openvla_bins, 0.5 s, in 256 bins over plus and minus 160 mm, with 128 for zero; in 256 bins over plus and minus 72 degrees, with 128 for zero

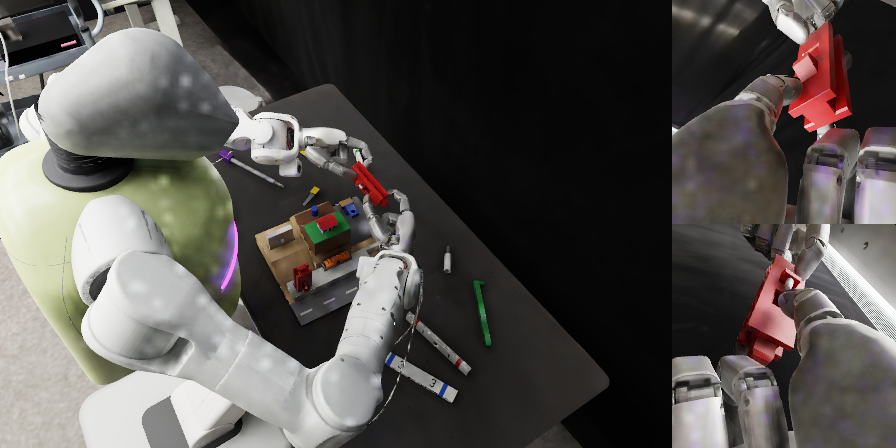R 90 -57 1071, -53 -68 50, -80 20 -57, 40, tips -44 -68 202, -41 -116 200, -20 -74 103, 1 -77 96, 20 -84 87. L 51 -117 1070, 64 75 -17, 72 -50 49, 22, tips -44 77 198, -42 109 198, -20 74 102, 0 76 96, 18 82 86. Camera 1023, 0 -60 -80

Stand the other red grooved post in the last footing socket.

125 124 131 128 128 128 94 129 126 128 128 128 128 128 128 128 128 128 128 128 128 128 128 128 128 128 128 128 0 128 128 128 128 128 128 128 128 128 128 128 128 128 128 128
